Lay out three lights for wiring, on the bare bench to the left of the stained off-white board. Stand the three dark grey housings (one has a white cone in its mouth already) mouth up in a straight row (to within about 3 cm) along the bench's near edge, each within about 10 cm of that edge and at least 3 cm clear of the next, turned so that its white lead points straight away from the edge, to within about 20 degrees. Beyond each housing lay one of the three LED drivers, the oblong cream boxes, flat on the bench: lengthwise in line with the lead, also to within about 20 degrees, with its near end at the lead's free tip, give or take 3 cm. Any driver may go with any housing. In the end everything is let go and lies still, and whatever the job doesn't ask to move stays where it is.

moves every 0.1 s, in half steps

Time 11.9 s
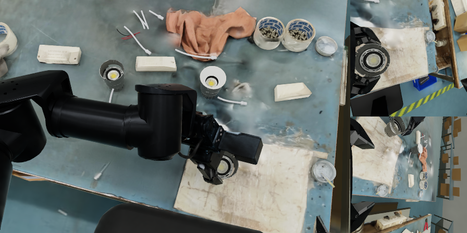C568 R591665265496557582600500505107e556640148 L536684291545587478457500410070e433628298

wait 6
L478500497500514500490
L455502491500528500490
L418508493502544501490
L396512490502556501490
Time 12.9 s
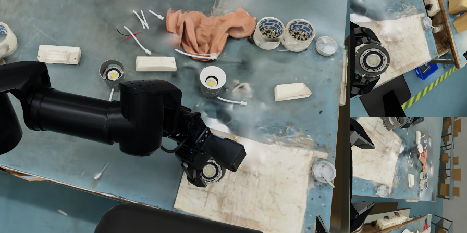C568 R591665265496557582600500505107e556640148 L525684288539586467435500424070e424622299

L380518491503560502490
L380520489502562504490
L387530489501558503490
L395538491502554501490
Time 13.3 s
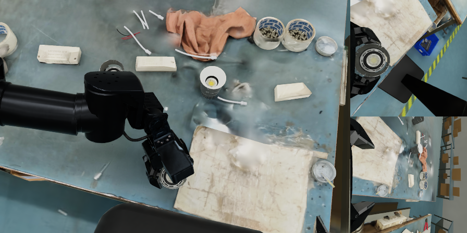C568 R591665265496557582600500505107e556640148 L505687285523587455410501456070e411615297

L427544494501536503490
L461546497499518502490
L485538497499506502490e501524491
L496532495e503524492
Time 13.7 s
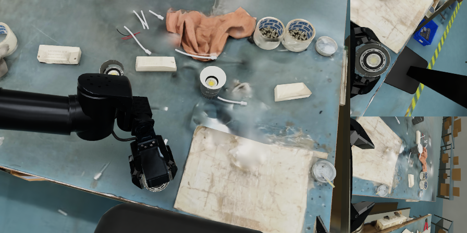C568 R591665265496557582600500505107e556640148 L494695285513587453404500473070e408617295

L503516495498500499538
L501506498498500499538
L503500499500500500533
L501502498500500500514
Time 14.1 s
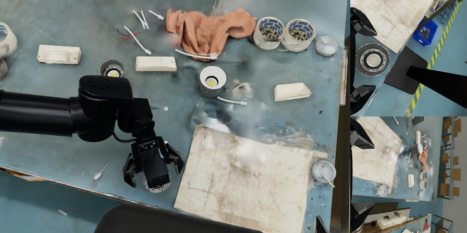C568 R591665265496557582600500505107e556640148 L495697284514587452404500472105e409618295

hold
hold
hold
L501484498
L501464498
